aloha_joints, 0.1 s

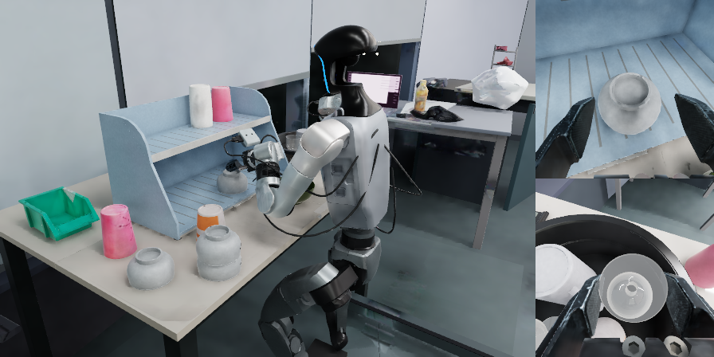R joints -27 -59 -27 20 84 49 -71, 261 -489 128, 23 -72 -65, -95 -32 1, 52. L joints -36 17 -23 -30 -64 63 55, 337 7 113, 85 -29 -45, -32 -95 0, 74. Camera -343 922 528, 49 -78 -37, -85 -53 0
[-0.635, 0.289, -0.399, -0.525, -1.108, 1.106, 0.964, 0.89, -0.467, -1.022, -0.468, 0.347, 1.472, 0.849, -1.233, 0.62]

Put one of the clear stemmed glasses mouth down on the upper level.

[-0.635, 0.289, -0.399, -0.525, -1.108, 1.106, 0.964, 0.88, -0.475, -1.029, -0.472, 0.348, 1.479, 0.852, -1.236, 0.42]
